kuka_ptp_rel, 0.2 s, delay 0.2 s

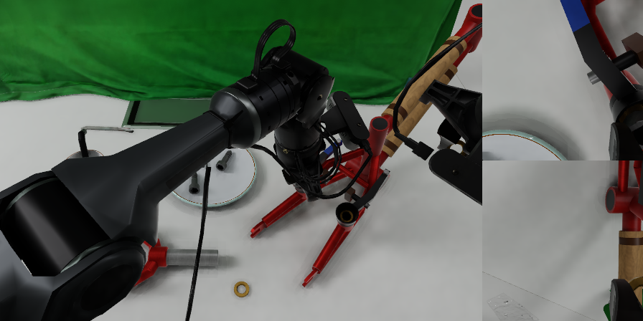R joints 22 82 -77 -20 71 -113, 323 -236 240, 44 -18 -88, 63 76 16, 23. L joints -45 131 -123 1 69 33, 385 -69 111, 23 -19 -95, -95 -25 -18, 21. Camera 33 40 536, 67 -3 -75, 0 -100 3

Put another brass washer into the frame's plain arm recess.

R: GRIP(18.3)
L: PTP_REL {A1 0.15, A2 -0.23, A3 0.62, A4 -0.19, A5 -0.47, A6 23.13}
L: GRIP(14.4)
